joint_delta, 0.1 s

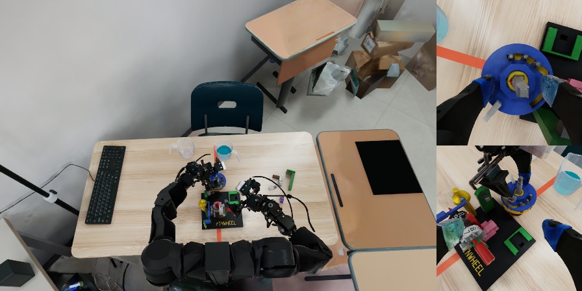R joints 6 48 -36 103 38 15 -19, 294 -68 181, 55 65 -52, 76 -65 0, 91. L joints -59 -6 78 28 -41 -45 25, 391 0 92, 13 -49 -86, -96 -28 1, 52. Camera -87 -10 1242, 50 0 -87, -3 -100 -2

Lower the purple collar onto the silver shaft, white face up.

R463504510504484463535460 L503459490570477511543501
